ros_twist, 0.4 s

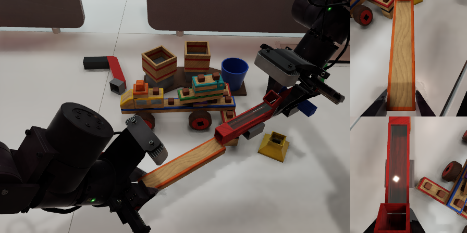R 317 -153 140, -28 44 -85, 84 55 0, 24. L 164 75 112, 39 -58 -71, -83 -56 0, 31. Camera -74 40 533, 68 -2 -74, 0 -100 2

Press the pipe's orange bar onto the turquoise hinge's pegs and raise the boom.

right_twist: {linear: {x: -0.010, y: 0.015, z: -0.002}, angular: {x: 0.01, y: 0.01, z: 0.02}}
right_gripper: {position: 0.000}
left_twist: {linear: {x: 0.000, y: 0.000, z: 0.000}, angular: {x: 0.00, y: 0.00, z: 0.00}}
left_gripper: {position: 0.000}
